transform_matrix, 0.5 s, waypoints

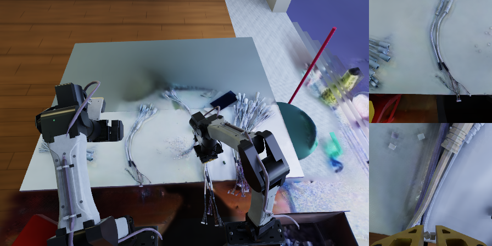R 281 -84 53, -6 -3 -100, 30 -95 1, 8. L 270 277 317, 46 1 -89, 1 -100 -1, 94. Camera -113 25 908, 57 -2 -82, -5 -100 -1
right matrix: 0.952 0.300 -0.062 0.281 0.299 -0.954 -0.026 -0.084 -0.067 0.007 -0.998 0.053; gripper: 0.008
left matrix: 0.889 0.009 0.457 0.270 0.004 -1.000 0.012 0.277 0.457 -0.009 -0.889 0.317; gripper: 0.094

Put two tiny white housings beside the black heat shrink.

right matrix: 0.978 0.210 -0.016 0.266 0.210 -0.978 -0.001 -0.145 -0.015 -0.002 -1.000 0.019; gripper: 0.004
left matrix: 0.889 0.009 0.458 0.270 0.003 -1.000 0.012 0.277 0.458 -0.009 -0.889 0.317
